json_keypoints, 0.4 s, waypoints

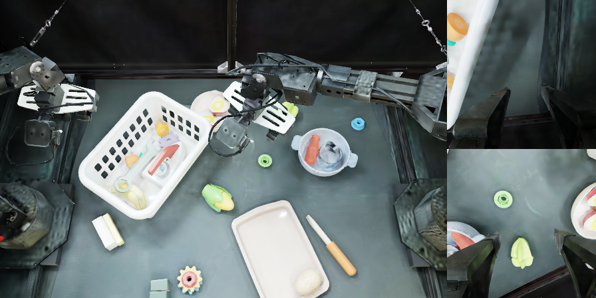R 187 -56 123, 1 0 -100, 61 79 1, 61. L 206 347 137, 6 1 -100, 6 100 1, 35. Camera -222 7 851, 44 1 -90, 1 -100 -1
{"right": {"points": [185.5, -56.0, 243.1, 162.0, -88.0, 122.8, 211.5, -23.7, 123.4]}, "left": {"points": [199.4, 346.0, 256.3, 208.1, 374.1, 136.8, 204.8, 319.1, 136.3]}}

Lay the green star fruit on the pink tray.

{"right": {"points": [258.4, -118.2, 230.4, 236.8, -151.6, 110.1, 281.9, -83.8, 110.7]}, "left": {"points": [199.3, 345.9, 256.5, 208.1, 374.3, 136.9, 204.8, 318.5, 136.4]}}
